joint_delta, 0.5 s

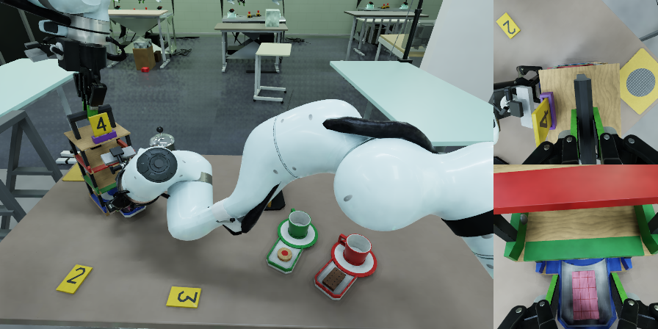R joints 38 56 25 -72 -70 160 61, 494 336 30, 50 51 -70, 72 -70 0, 64. L joints -33 8 28 -91 7 87 -138, 549 395 271, -18 18 -97, 69 73 1, 19. Camera -94 1 563, 83 1 -57, 1 -100 1

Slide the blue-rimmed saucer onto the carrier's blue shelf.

R500500499501500500500514 L500502499494496502500481
